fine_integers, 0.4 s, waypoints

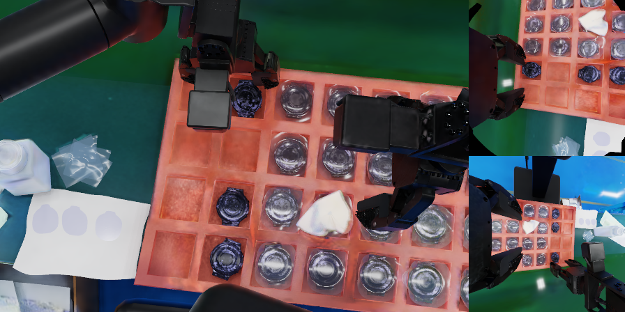R 315 -101 139, -1 33 -94, 100 1 -1, 73. L 464 70 9, 0 -8 -100, -1 100 -8, 63. Camera 149 37 906, 22 2 -98, 10 -100 0
31522,-10132,13908,-20298,-20438,-3324,7257,46375,6976,869,-153,31360,-1312,6303

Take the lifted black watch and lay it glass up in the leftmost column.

31440,-10215,13957,-20278,-20458,-3282,7266,45837,6320,1069,-181,31445,-1929,4062
